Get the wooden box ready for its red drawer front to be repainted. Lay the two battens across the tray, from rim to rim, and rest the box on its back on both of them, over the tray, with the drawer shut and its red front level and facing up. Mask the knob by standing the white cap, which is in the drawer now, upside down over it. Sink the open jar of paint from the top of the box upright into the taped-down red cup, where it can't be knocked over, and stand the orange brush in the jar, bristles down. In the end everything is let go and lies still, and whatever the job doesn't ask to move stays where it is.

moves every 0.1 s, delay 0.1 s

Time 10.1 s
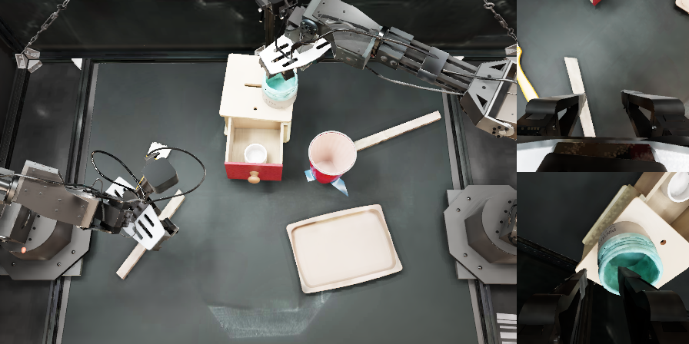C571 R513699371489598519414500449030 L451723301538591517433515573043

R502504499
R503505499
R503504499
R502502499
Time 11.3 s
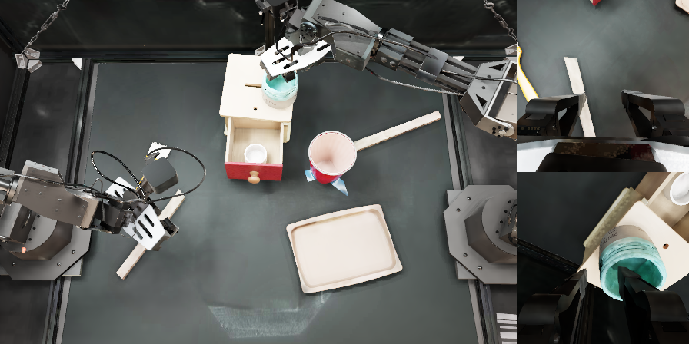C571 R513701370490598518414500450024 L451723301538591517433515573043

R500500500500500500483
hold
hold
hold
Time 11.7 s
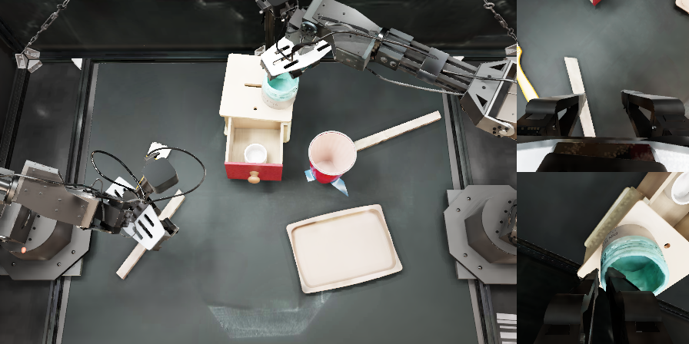C571 R514701371490598518413500450005 L451723301538591517433515573043

R502486496500501500496 L493504498497496507500
R505471493 L485507496494493513500
R516467478501505500496 L479514495490489519500
R525465463502508501496 L479517494488487522500
R533476451502509500496 L482518494488488519500
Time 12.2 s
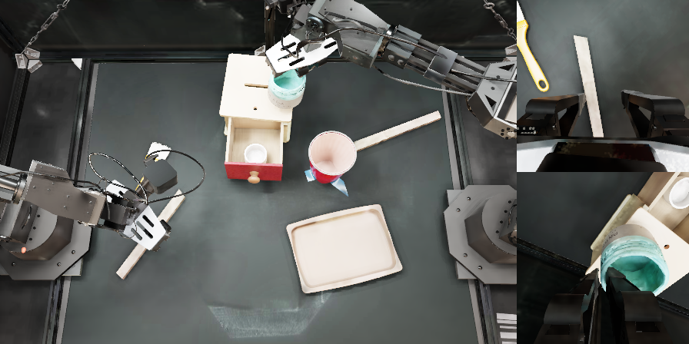C571 R520693365493598519410502456005 L443728299516598510424506564043

R536488446502509499496 L484518494489490516500
R537499448502509499496 L491514495492492511500
R536506451501508498496 L495510497494494508500
R530510459501506498496 L500505498497497504500
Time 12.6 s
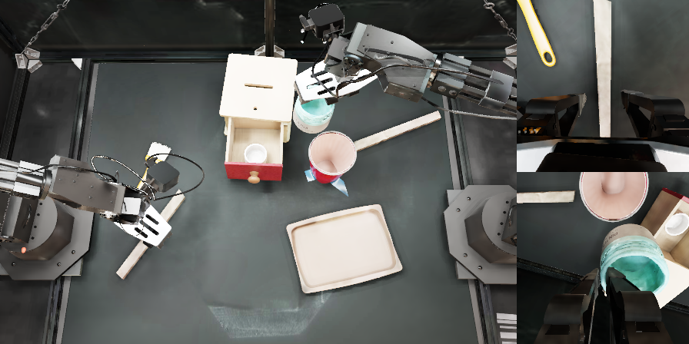C571 R531691349496598521406503467005 L438733298501600501418500557043

R526512465501505498496 L502501500
R518511476501504499496 L504498500
R512509483 L504498500
R506505491 L504499500
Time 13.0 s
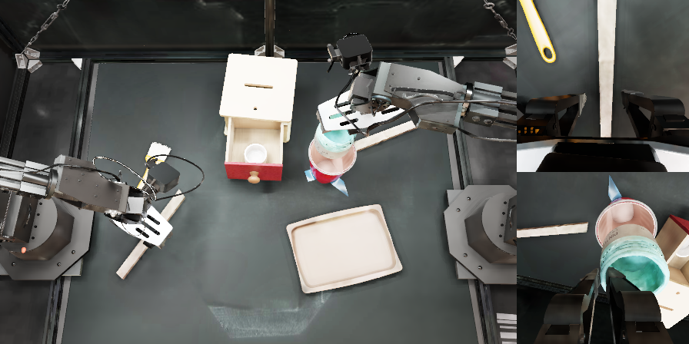C571 R540694338499598521404505474005 L437734297498600500417499556043

R502503496 L504499500
R500502499 L503499500
L502499500
R499502499
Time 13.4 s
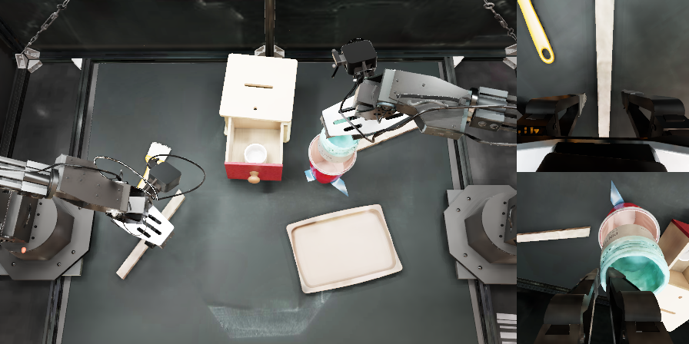C571 R541695337499598521403505474005 L438734297499600499417499555043

R499502499
R499502499
hold
hold
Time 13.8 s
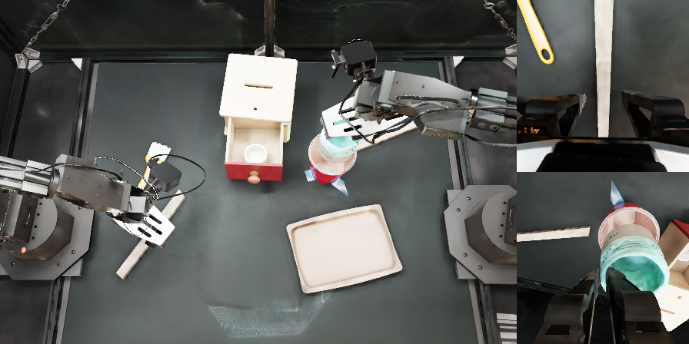C571 R541695337499598522404505474005 L439734297499600499417499555043

hold
R499513500 L500510501
R499525499 L501520501
R498532500 L500522501
R498535500 L497520501
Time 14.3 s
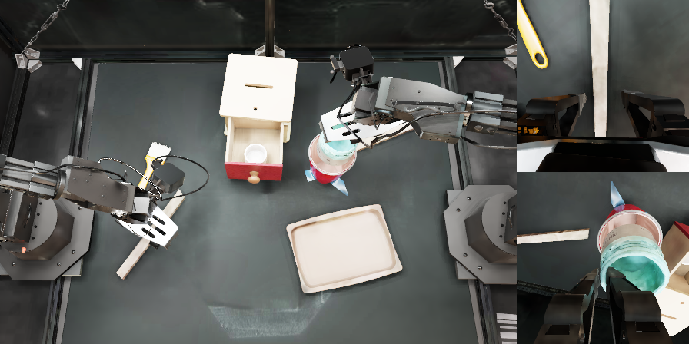C571 R541701337499598522404505474005 L440738297500600499417500555043

R497529500 L494512501
R497523501 L493507500
R498513501 L493504500
R499506500 L493504500
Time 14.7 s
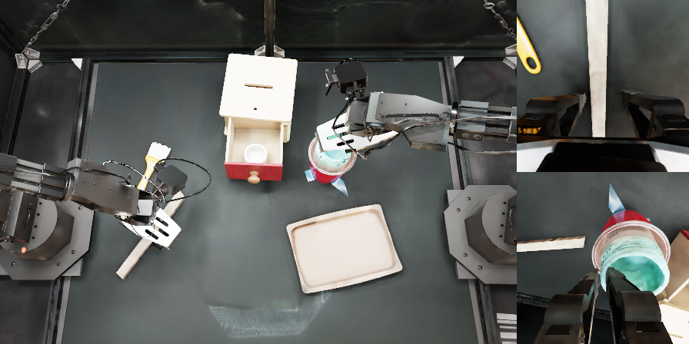C571 R540709337499598522404505474005 L441740298500600499416500555043

R500503500 L494503500
R500502501 L494503500
L495503500
L497502500
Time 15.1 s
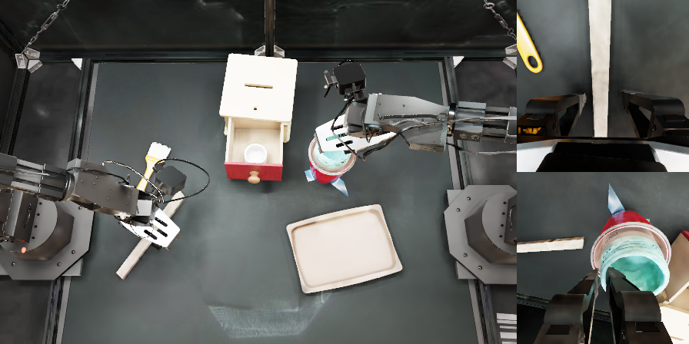C571 R540710337499598522404505474005 L440741298499600499417500555043

hold
hold
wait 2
R500500500500501500518 L499500500500500499460
R501500500500501500518 L499500500500500499460
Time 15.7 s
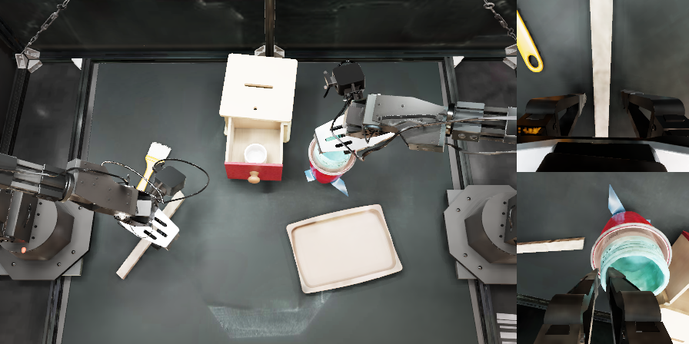C571 R540710337500598522404506474008 L439741298499600499417499555029

R500500500500500500513 L500498500500500499472
L501497500500500499483
L500498499500500500483
L501498500500500499483
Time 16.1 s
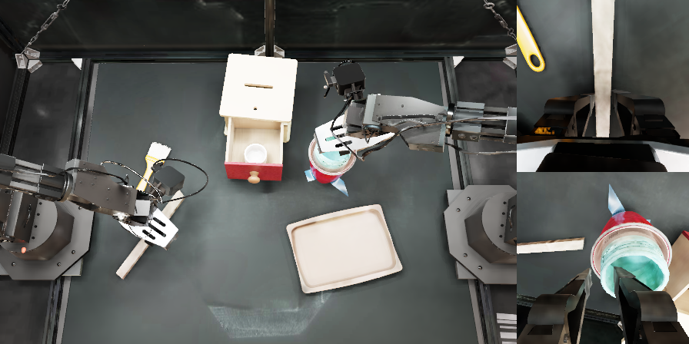C571 R540710337500598522404506474021 L439741298499600499417499555018

L500498500
R501486501 L501483500
R501473501500501500500 L503468500
R509465506498514501500 L521461498501513500490
R517462511496526502500 L540460495501526500490
R525479518494538504500 L560468492501541500490
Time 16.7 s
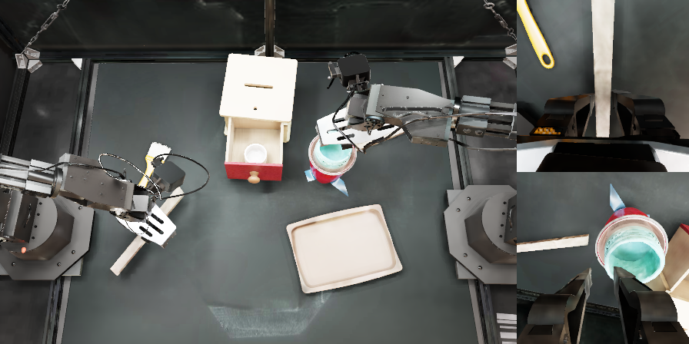C571 R542703337503598521402506483021 L441732298497600500422498563018

R530496522492545504500 L570477490502548501490
R531516523492549505500 L577483490502551500490
R532530522493549505500 L578486489503552499490
R530546520494547506500 L579489489503552498490
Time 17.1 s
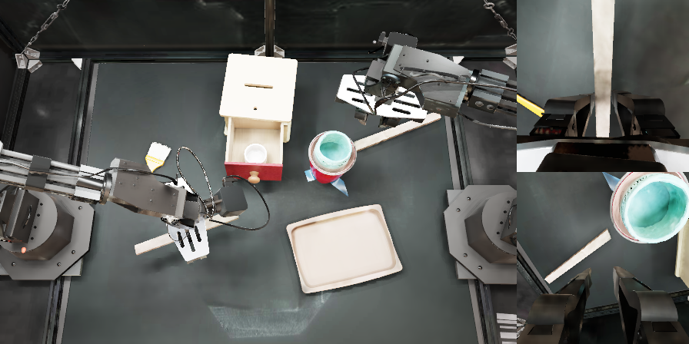C571 R551703345507599510408503538021 L463726296496600504472495596018

R529554519495545506500 L579491488503553498490
R525555516496538506500 L579493487502552497490
R521554512496532505500 L580494487502552496490
R516546508497524503500 L579497487501552496490
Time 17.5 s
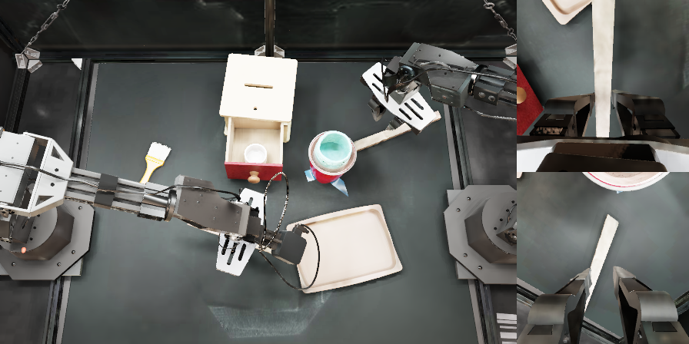C571 R560719352502600503440499580021 L489725293499600508539493592018

R513540506498519502500 L579499486501551495490
R509529503498513501500 L571499487500546495490
R508521502498510501500 L563498487500540494490
R506513499498506500500 L551495490499530495490
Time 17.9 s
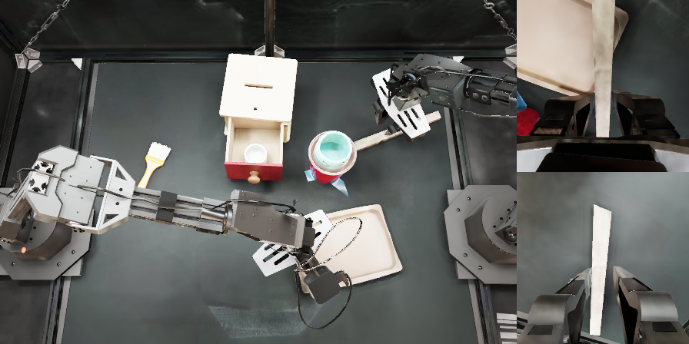C571 R563731354500600502458498591021 L513729291506599508586491551018

R505508498499503500500 L541493492498523495490
R504505497 L529491493498515495490
R504504497 L522488495498509495490
R504504497 L515486497498504496490
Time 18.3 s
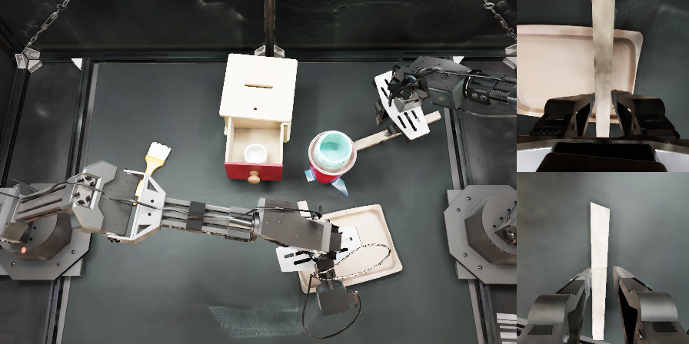C571 R564733354499600502461498592021 L525733288509599506597489524018

R504503497 L510485498498502496490
R503502498 L507484498498500496490
R502501499 L507484498498500496490
L507484498498500496490
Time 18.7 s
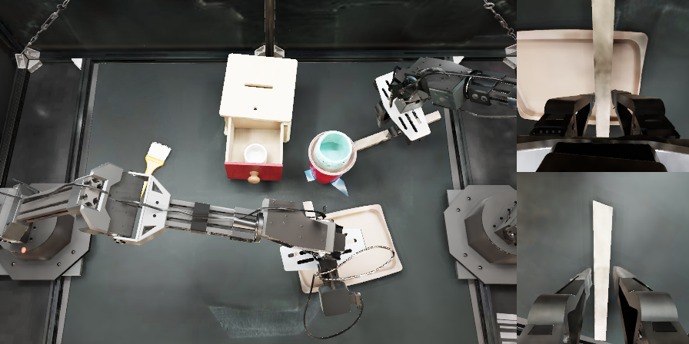C571 R565734354499600501461499592021 L526733288509599506597490522018

L507484498498500496490
L506485499499500497490
L504488499499500497490
L502491499
